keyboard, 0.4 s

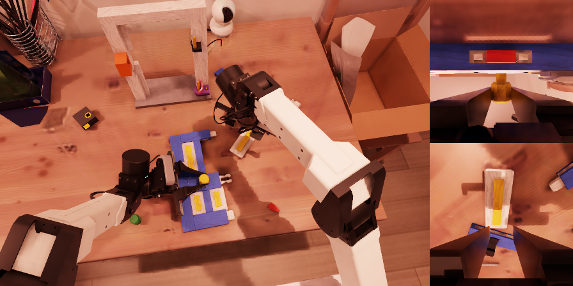R 88 668 338, 9 98 20, -87 -3 49, 29. L -29 709 205, 92 34 19, -20 0 98, 26. Camera 752, 0 91 40, 100 0 0

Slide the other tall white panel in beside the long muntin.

R> d7 f11 w11 k1 e2 L> x26
